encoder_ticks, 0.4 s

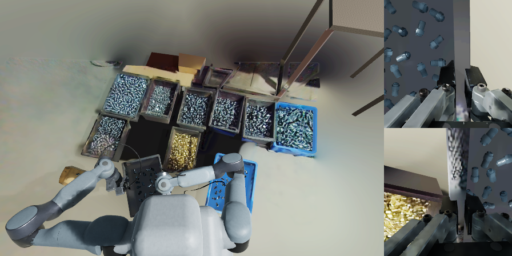R joints -9 78 -68 110 -53 -1 -82, 270 117 231, 22 17 -96, -20 97 12, 8. L joints 20 -8 47 -112 29 -45 57, 224 325 232, -23 -17 -96, -22 97 -12, 9. Camera 65 -47 1516, 40 -3 -92, -4 -100 1
1951,2933,1276,3297,1441,2034,1117,8,2275,1953,2578,776,2378,1532,2701,9

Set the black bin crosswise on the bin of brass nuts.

2056,2867,1266,3302,1518,2147,1205,0,2248,1932,2562,747,2282,1634,2776,0
